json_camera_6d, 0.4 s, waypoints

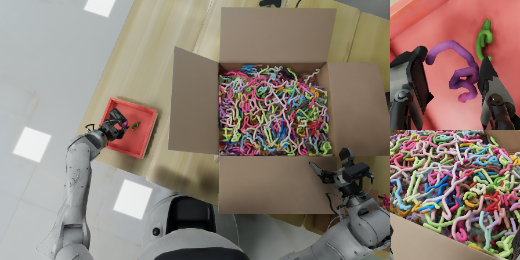R 446 82 791, -36 -84 41, 93 -36 8, 121. L -333 -31 1067, 33 -44 84, 68 72 10, 47. Camera 1123, 1 -17 -99
{"right": {"position": [0.446, 0.082, 0.791], "rotation": [-0.082, -0.409, -0.909, 0.928, -0.364, 0.080], "gripper": 0.121}, "left": {"position": [-0.333, -0.031, 1.067], "rotation": [0.649, -0.537, -0.539, 0.684, 0.722, 0.103], "gripper": 0.047}}

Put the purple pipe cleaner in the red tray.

{"right": {"position": [0.446, 0.082, 0.791], "rotation": [-0.082, -0.409, -0.909, 0.928, -0.364, 0.080], "gripper": 0.121}, "left": {"position": [-0.334, -0.026, 1.091], "rotation": [0.648, -0.541, -0.536, 0.686, 0.720, 0.103], "gripper": 0.003}}
